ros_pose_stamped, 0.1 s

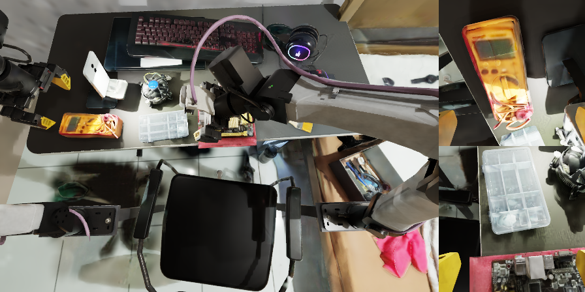R 274 53 107, 10 69 -71, 99 -4 11, 94. L 299 419 141, 7 3 -100, 98 -20 6, 94. Camera 56 5 547, 29 -2 -96, -1 -100 1
right_pose: {position: {x: 0.2744, y: 0.0527, z: 0.1067}, orientation: {x: -0.652, y: -0.657, z: -0.305, w: 0.224}}
right_gripper: {position: 0.0944}
left_pose: {position: {x: 0.2986, y: 0.4188, z: 0.1407}, orientation: {x: 0.775, y: 0.631, z: 0.035, w: 0.010}}
left_gripper: {position: 0.0944}

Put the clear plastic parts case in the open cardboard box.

right_pose: {position: {x: 0.2735, y: 0.0820, z: 0.1103}, orientation: {x: -0.607, y: -0.686, z: -0.319, w: 0.242}}
left_pose: {position: {x: 0.2906, y: 0.4163, z: 0.1294}, orientation: {x: 0.750, y: 0.662, z: 0.004, w: -0.001}}
